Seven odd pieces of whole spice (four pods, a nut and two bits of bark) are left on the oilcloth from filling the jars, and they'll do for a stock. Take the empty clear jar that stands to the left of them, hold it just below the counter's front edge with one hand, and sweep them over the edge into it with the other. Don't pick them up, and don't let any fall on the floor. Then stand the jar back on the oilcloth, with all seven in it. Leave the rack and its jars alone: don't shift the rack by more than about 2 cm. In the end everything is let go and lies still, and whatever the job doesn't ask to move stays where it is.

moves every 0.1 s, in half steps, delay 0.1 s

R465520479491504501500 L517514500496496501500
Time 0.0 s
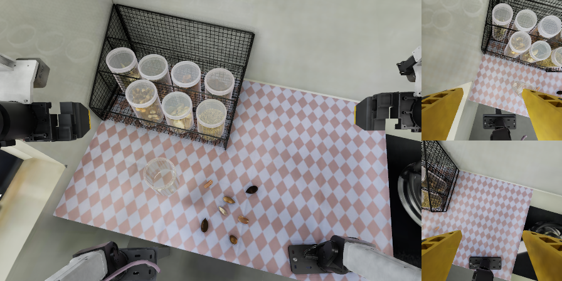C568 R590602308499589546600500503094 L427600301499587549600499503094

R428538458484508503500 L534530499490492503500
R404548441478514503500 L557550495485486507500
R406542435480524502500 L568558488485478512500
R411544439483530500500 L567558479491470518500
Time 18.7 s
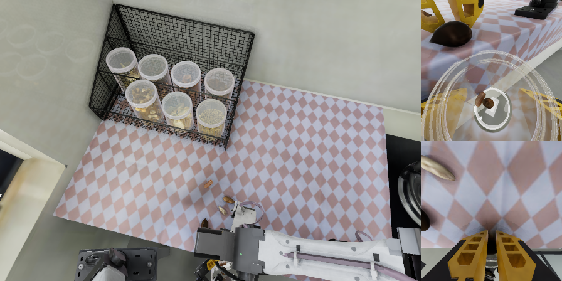C568 R520674244500600499597500476010 L517689228567546558566498425082

R510510497498502495500 L495506521503492503490
R511510498498502493500 L495504520504494501490
R511510498498502493500 L497504520504494501490
R510510497498502495500 L495506521503492503490
R495498479499494496500 L495506521503492503490
R478484460501484498500 L495504520504494501490
R475488445478476503500 L497504520504494501490
R474492442457476508500 L495506521503492503490
R480466459461482508500 L495506521503492503490
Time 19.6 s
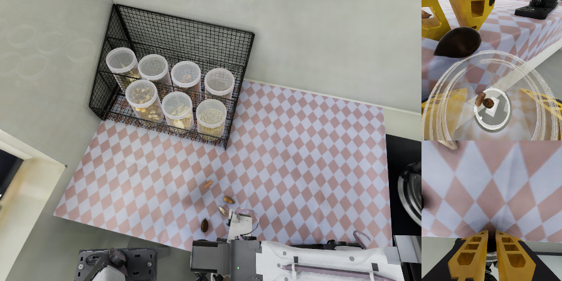C568 R518673238500600496599499485010 L517689228567546558566498425082

R481438474474488508500 L495504520504494501490
R475428536493474508500 L497504520504494501490
R468430591504456512500 L495506521503492503490
R467452635511440512500 L495506521503492503490
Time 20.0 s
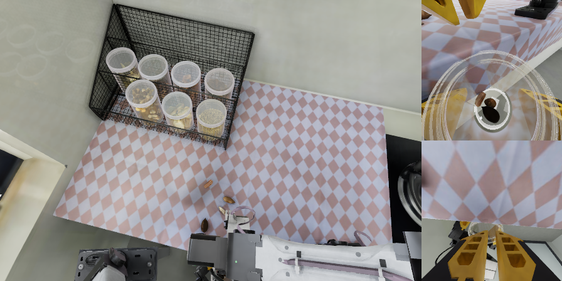C568 R518667238503599484600496494010 L517689228567546558566498425082

R472476651516430510500 L495504520504494501490
R478492658520424505500 L497504520504494501490
R482496659520422503500 L495506521503492503490
R481492663520420505500 L495506521503492503490
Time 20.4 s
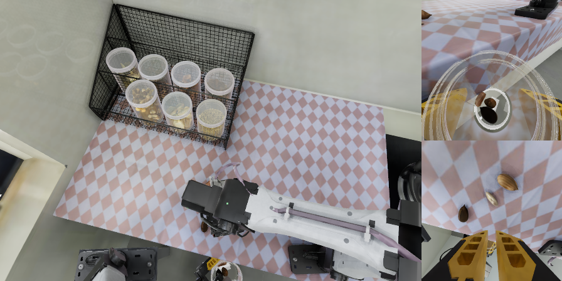C568 R514664261501600490598501521010 L517689228567546558566498425082

R482492665520422503500 L495504520504494501490
R494534600513440500500 L497504520504494501490
R507574534506460496500 L495506521503492503490
R513572498498476493500 L495506521503492503490
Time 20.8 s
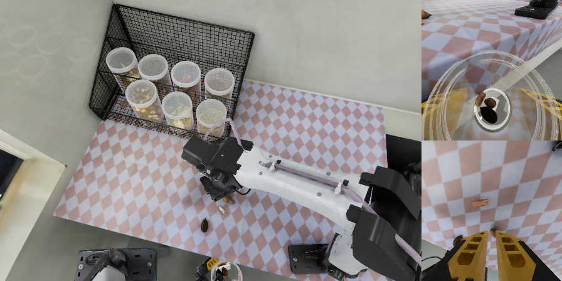C568 R511666282499600499587501549010 L517689228567546558566498425082

R520552490495488490500 L495504520504494501490
R517518481499500497500 L497504520504494501490
R524500468502510501500 L495506521503492503490
R531492454501526503500 L495506521503492503490
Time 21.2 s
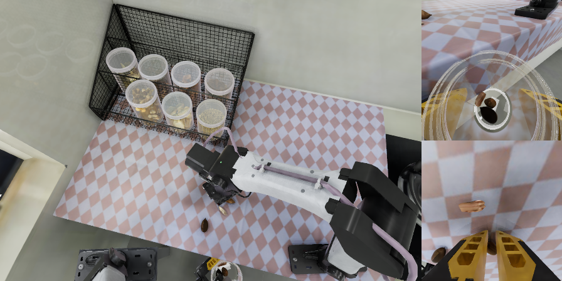C568 R514674280502600498584499554010 L517689228567546558566498425082

R533492448501542503500 L495504520504494501490
R528492451501554503500 L497504520504494501490
R521490452501558504500 L495506521503492503490
R517492451501558504500 L495506521503492503490
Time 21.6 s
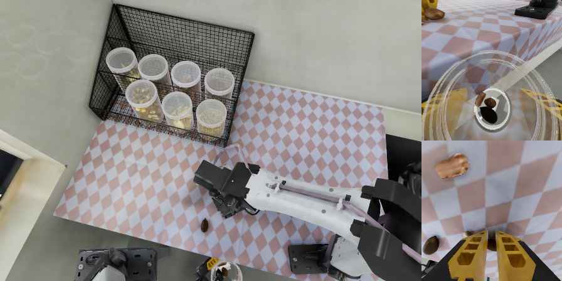C568 R520674271503600498592498540010 L517689228567546558566498425082

R514492450502558505500 L495504520504494501490
R509492446501556504500 L497504520504494501490
R507492445501556504500 L495506521503492503490
R502492446501556504500 L495506521503492503490
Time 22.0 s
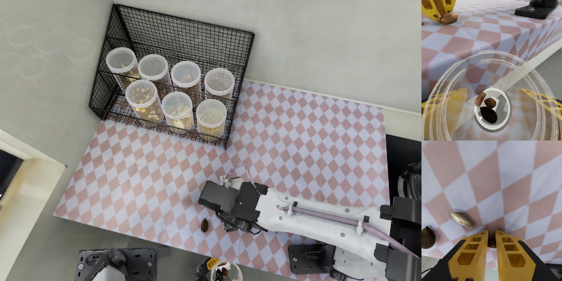C568 R523674262503600498598498517010 L517689228567546558566498425082

R500492445501558504500 L495504520504494501490
R497494444501558504500 L497504520504494501490
R495494443501560504500 L495506521503492503490
R483492445501562504500 L495504521503492503490
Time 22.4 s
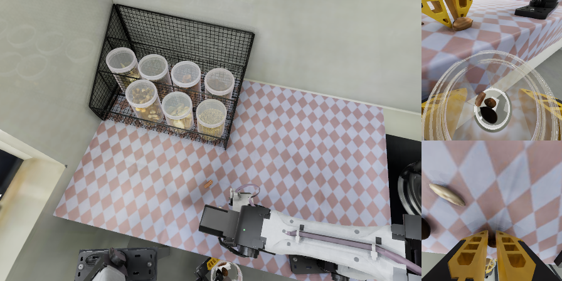C568 R523674251502600499600497494010 L517689228567546558566498425082

R474488448500564506500 L495504520504492501490
R489502466499550502500 L497504520504494501490
R503514484498534499500 L497504520502494501490
R507514498499520497500 L495506521503494503490
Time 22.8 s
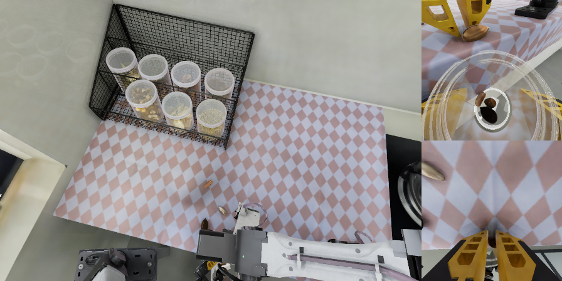C568 R521674243501600499596499471010 L517689228567546558566498425082

R511512498498512495500 L495504521503492503490
R511510498498508495500 L495504521504492501490
R511510498498506495500 L495504520504494501490
R511510498498504495500 L495504520504494501490
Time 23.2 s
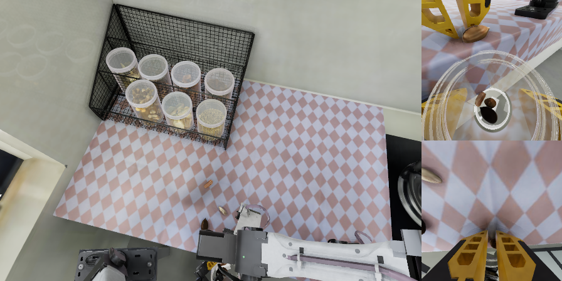C568 R521674243501600499594499466010 L517689228567546558566498425082

R511510498 L495504521503492503490
R511510500 L495504521503492503490
R511510498 L497504520504494501490
R524500493499512496500 L497504520502494501490
R536490487499522497500 L495504521504494501490
R512488472500522500500 L495504521504492501490
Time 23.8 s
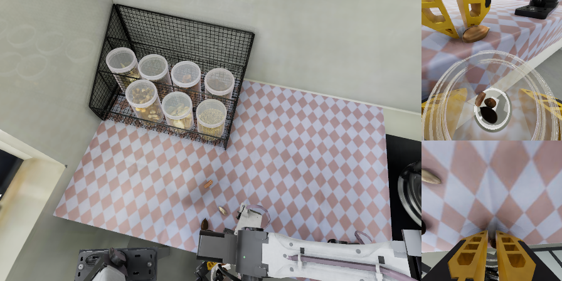C568 R522674243500600499593499464010 L517689228567546558566498425081

R477486462499522502500 L495504521503492503490
R464490458481508510500 L495504521503492503490
R463492460462498518500 L495504520504494501490
R470466470466494518508 L495504520504494501490
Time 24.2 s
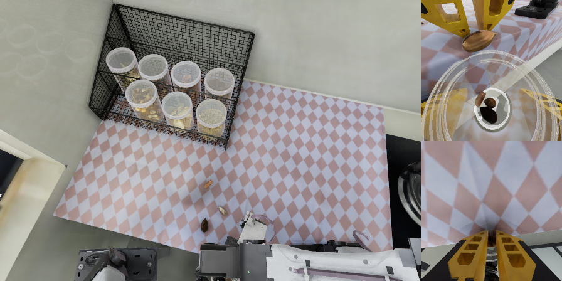C568 R521673237499600496591499459010 L517689228567546558566498425081

R479440480476494513508 L495504521504492501490
R475430529494478506500 L495504521504492501490
R459430579504462506500 L495504521504494501490
R454456618511446506491 L495504521504494501490
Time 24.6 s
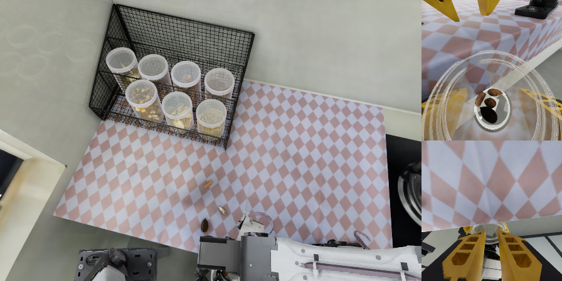C568 R519667237497599485593498464018 L517689228567546558566498425082

R460486630516434503491 L495504521505492504490
R469500637519428500500 L495504521505492504490
R470498638519426500500 L495504520504492501490
R471496642520426498500 L495502520502494501490
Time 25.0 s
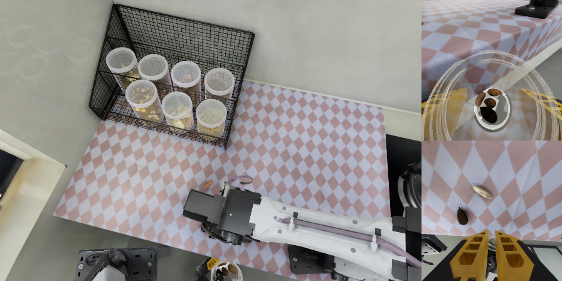C568 R513664257499600490599500489008 L517689228567546558566499425082

R470496644522426499500 L495502520502494501490
R486532588514444496500 L495504521504492501490
R501564532508464494500 L495504521504492501490
R508560501502480494500 L495504521504494501490
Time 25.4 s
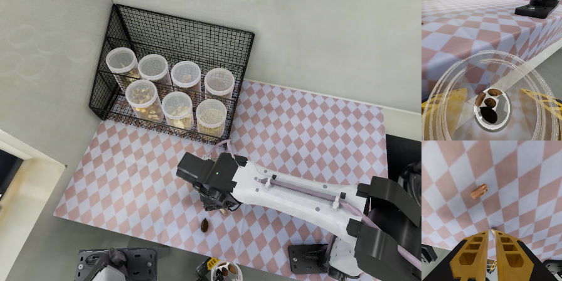C568 R509667274500600498598501518008 L517689228567546558566499425082

R518544496497490490500 L495504521504494501490
R512516479499496497500 L495504521504492501490
R509500463502498501500 L495504521504492501490
R516496444502502501500 L495504521504494501490
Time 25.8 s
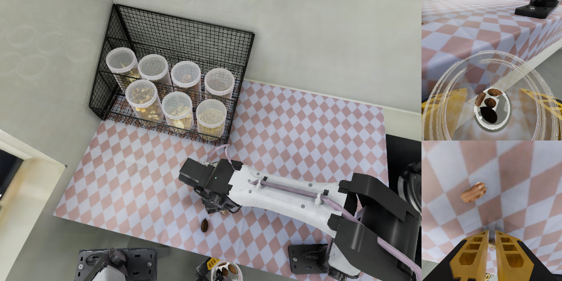C568 R511674273502600498597498524008 L517689228567546558566498425082

R513492439501508503500 L495504521504494501490
R512492443501514504500 L493504521504494501490
R511492445501518504500 L493504521504492501490
R512492443501520504500 L495504521504492501490
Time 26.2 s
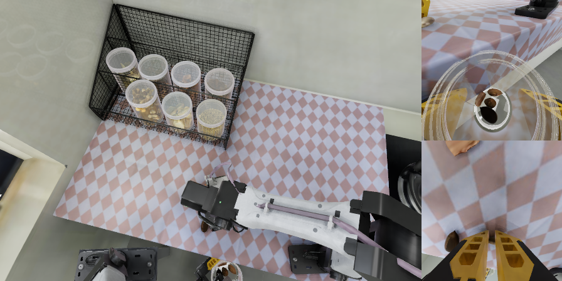C568 R514674262503600499597497524008 L517689227567546558566498425082

R508492441499522504500 L495504521504494501490
R508492441499524504500 L495504521504494501490
R505492443499526504500 L493504521505494504490
R504492442499528504500 L493504521505492504490
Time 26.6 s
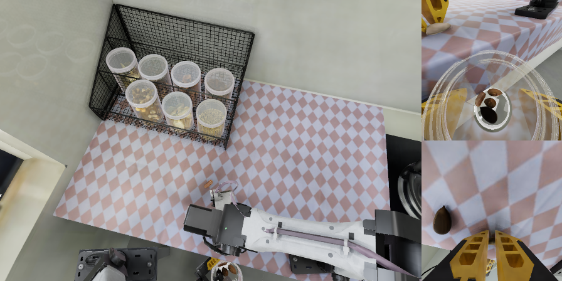C568 R516674252503600499598497518008 L517689227567546558566498425082

R504492442499530504500 L495504521504492501490
R505502462499526502500 L495502520504494501490
R507514479497520501500 L495502521504494501490
R506512494497514501500 L495504521504492501490
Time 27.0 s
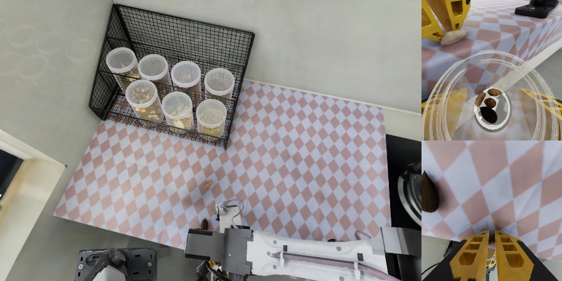C568 R517674244503600500600497509008 L517689228567546558566499425082

R506512496496508499500 L493504521504492501490
R506512496497504497500 L495502521504494501490
R506512496 L495502520504494501490
R506512496 L493504521504494501490
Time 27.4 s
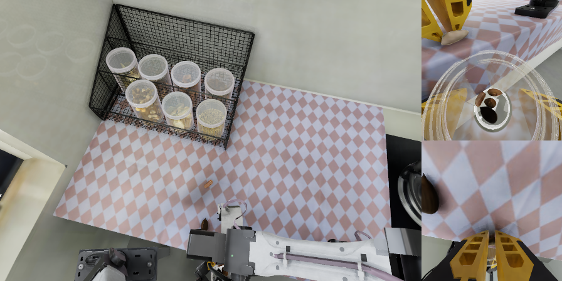C568 R517674244501600500600499505008 L517689228567546558566499425082

R506512496 L493504521504492501490
R506512496 L493504521504492501490
R506512496 L495502521504494501490
R506512496 L495502520504492501490
R506512496 L493504521504492501490
R506512496 L495502520502494501490
R497494514497514501500 L495502520502492501490
R491476533499526504500 L495502521504492501490
R507484524499532502500 L495502520504494501490
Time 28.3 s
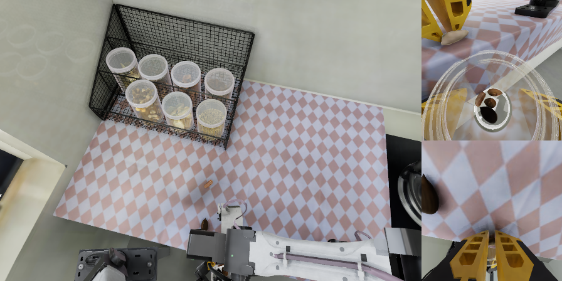C568 R517674244501600500600499504008 L517689228567546558566499425082

R518492515499534502500 L495502520502494501490
R502490475499532504500 L495502521504492501490
R486490449499530504500 L493502521504492501490
R484492431476522507500 L495502521504494501490
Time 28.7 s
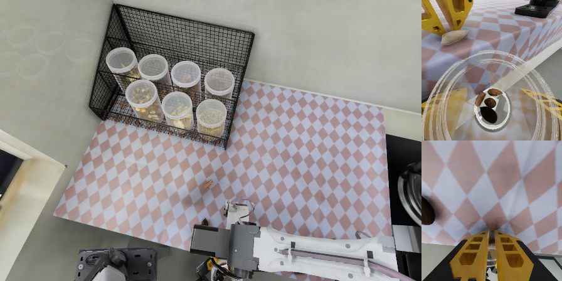C568 R518674244501600499600499491008 L517689228567546558566499425082

R490492426454518509500 L495502520502492501490
R486466449459512509509 L493502521504492501490
R485436469471508509509 L495502520504494501490
R470426532491484507500 L495502520502492501490
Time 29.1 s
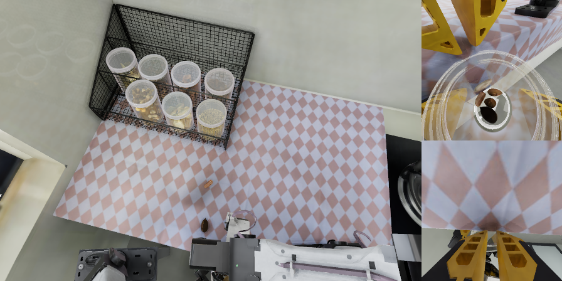C568 R518673234500599485599498486014 L517689228567546558566499425082

R449428586503462510500 L495502521504492501490
R440456629511444510493 L495502520502494501490
R446486648514434507493 L495502520502494501490
R453500657515428505500 L493502521504494501490
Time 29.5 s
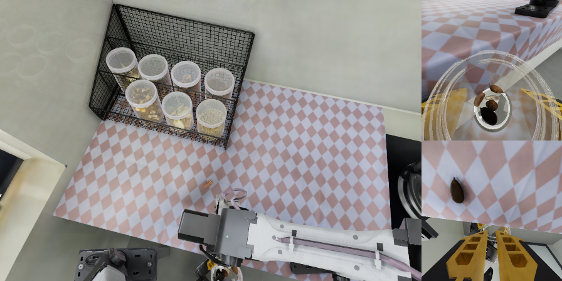C568 R511663247500599485600500498010 L517689228567546558566499425082

R454498660518426504500 L493502521504492501490
R452496661518426504500 L493502521504492501490
R454498662518426504500 L495502520504494501490
R457500663518426502500 L495502520502494501490
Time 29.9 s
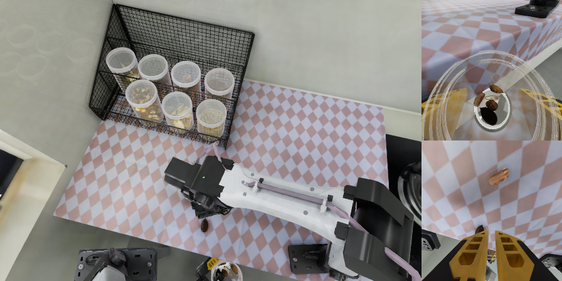C568 R503664272501600491596502529008 L517689228567546558566499425082

R460500662516426502500 L495502521504492501490
R479532601511446500500 L495502521504492501490
R499566540505464498500 L495502521504492501490
R509564503500480494500 L495502520502494501490
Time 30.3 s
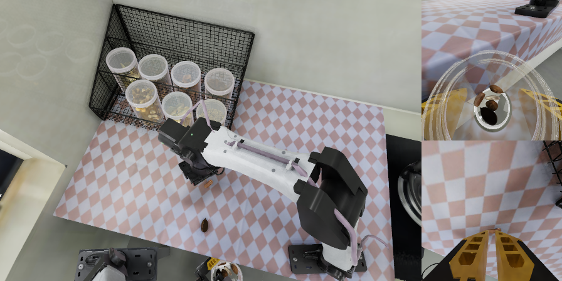C568 R497667293500600499583501555008 L517689228567546558566499425082

R517550495496490492500 L495502520502494501490
R523522478499500497500 L493502521504494501490
R528502461500510500500 L493502521504492501490
R500500500500500500500 L493502521504492501490
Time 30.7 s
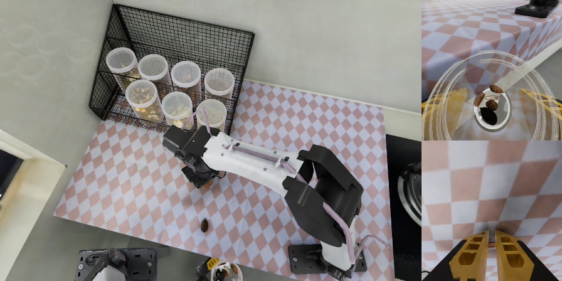C568 R499674292501600499581499559008 L517689228567546558566499425082

R500500500 L495502520504492501490
R489500513 L495502520503492499490
R493500508 L495502520503494499490
R493500508 L495502520502494501490
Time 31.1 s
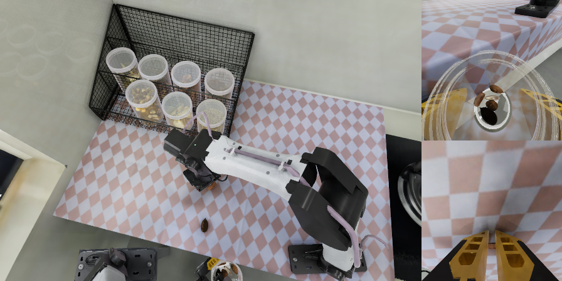C568 R500674290502600499581499559008 L517689228567546558566499425082

R494500511 L493502521504492501490
R505494510 L493502521504492501490
R515488512497496501500 L495502520504492501490
R512494502 L495502520504494501490
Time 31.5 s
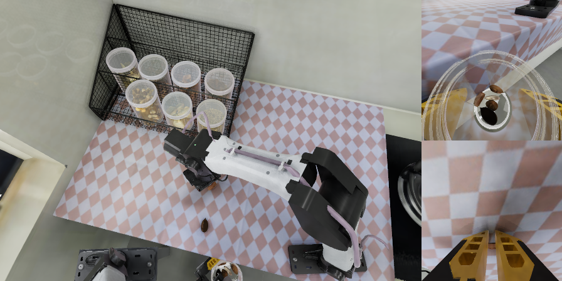C568 R500674290502600499580499560008 L517689228567546558566499425082

R508500496 L495502520502494501490
R508500496 L495502521504492501490
R507500498 L493502521504492501490
R507500498 L495502520504494501490
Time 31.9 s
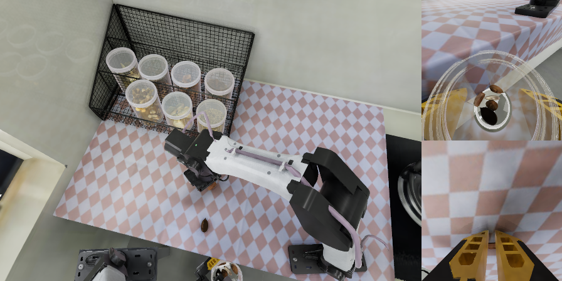C568 R500674290502600499579499561008 L517689228567546558566499425082

R505500498 L495502520503492499490
R505500498 L495502521504492501490
R507500498 L495502521504492501490
R507500498 L495502520504494501490
R507500498 L495502520503494499490
R507500498 L493502521504492501490
R507500498 L493502521504492501490
R504500499 L495502520504492501490
L495502520504492499490
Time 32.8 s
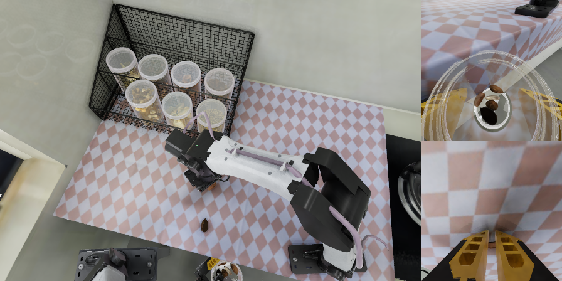C568 R501674290502600499579499561008 L517689228567546558566499425082

L495502520504492499490
L495502520503492499490
L495502520504492501490
R514494486500510500500 L495502521504492501490
R523488470501518503500 L495502520503492499490
R530490456501528503500 L495500520503492499490
